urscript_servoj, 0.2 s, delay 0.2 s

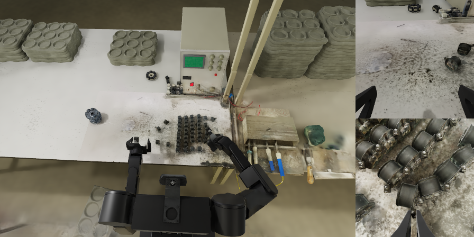R joints -29 38 42 -86 -46 16 52, 474 -199 36, 41 39 -82, 69 -72 0, 6. L joints -3 -6 2 105 4 0 -31, 453 233 93, 95 1 -32, 0 -100 -2, 99. Camera -95 -35 1268, 51 3 -86, 3 -100 -1
servoj([-0.5031, 0.6698, 0.7326, -1.4978, -0.7969, 0.2783, 0.9012]) # right
rq_move(240) # right
servoj([-0.0544, -0.0986, 0.0292, 1.8373, 0.0781, 0.0045, -0.5473]) # left
rq_move(3) # left

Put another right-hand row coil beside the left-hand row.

servoj([-0.5128, 0.6906, 0.7205, -1.5183, -0.8216, 0.2818, 0.9230]) # right
rq_move(255) # right
